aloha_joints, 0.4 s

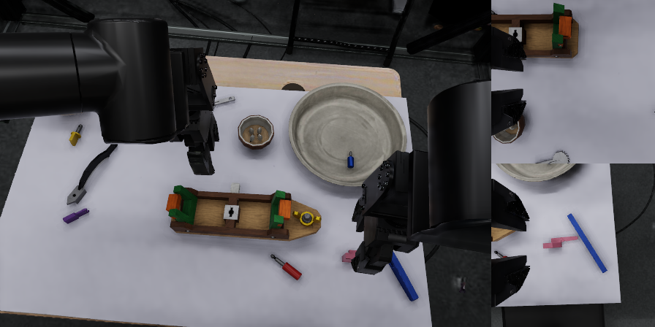R joints -103 -44 90 -129 87 -89 -5, 311 -147 145, 0 2 -100, -100 8 0, 34. L joints -114 33 -116 -106 -122 -56 40, 451 107 127, 0 -14 -99, 100 -2 0, 25. Camera 155 21 759, 41 3 -91, 7 -100 0
[-1.991, 0.575, -2.020, -1.850, -2.126, -0.976, 0.701, 0.30, -1.798, -0.766, 1.563, -2.252, 1.520, -1.558, -0.082, 0.42]

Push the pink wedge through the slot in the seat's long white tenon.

[-1.991, 0.575, -2.020, -1.850, -2.126, -0.976, 0.701, 0.31, -1.869, -0.788, 1.712, -2.336, 1.732, -1.459, -0.274, 0.41]
